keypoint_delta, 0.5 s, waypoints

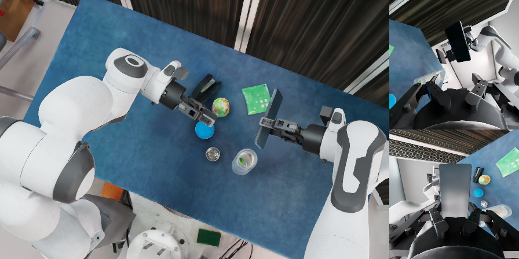R 190 1172 235, -85 41 34, 39 91 -13, 70. L 41 1211 260, 84 8 -53, -13 -93 -35, 85. Camera 1473, -1 98 19, 100 1 0

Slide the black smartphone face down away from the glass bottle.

R553491486537599485526512483 L505525490489521477508504522
